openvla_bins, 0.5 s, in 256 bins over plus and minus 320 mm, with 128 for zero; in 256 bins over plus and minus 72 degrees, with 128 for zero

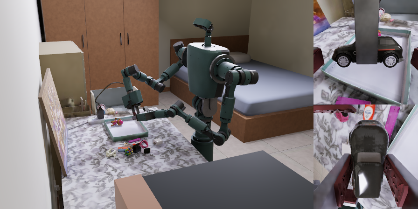R -122 69 1908, 29 95 -9, -62 26 74, 29. L -103 72 1890, -66 9 74, 73 -15 67, 86. Camera 872, 0 -94 -34

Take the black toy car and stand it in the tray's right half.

125 123 130 128 128 128 37 130 126 124 128 128 128 255
